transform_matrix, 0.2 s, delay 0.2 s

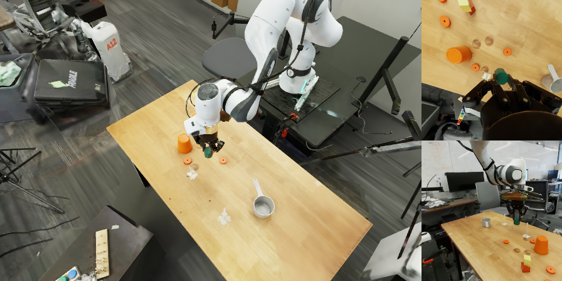R 654 74 152, 0 0 -100, -42 91 0, 37. Camera 1015 536 1042, -37 -45 -81, -78 62 0
matrix: -0.908 -0.419 -0.002 0.654 -0.419 0.908 0.001 0.074 0.002 0.002 -1.000 0.152; gripper: 0.037

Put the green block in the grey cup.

matrix: -0.894 -0.449 -0.003 0.639 -0.449 0.894 -0.001 0.145 0.003 0.000 -1.000 0.161; gripper: 0.000
